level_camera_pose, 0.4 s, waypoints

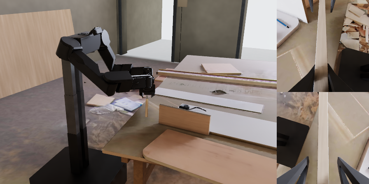R 59 685 1799, 3 82 57, 100 0 -5, 54. L 64 697 1970, -4 57 -82, -100 -2 4, 17. Camera 829, 0 34 94, 100 0 0
R515671700503582557600500495054 L516674743496557418400498504017

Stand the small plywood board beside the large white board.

R514673700502582558600501496055 L516674743496557418400498504000
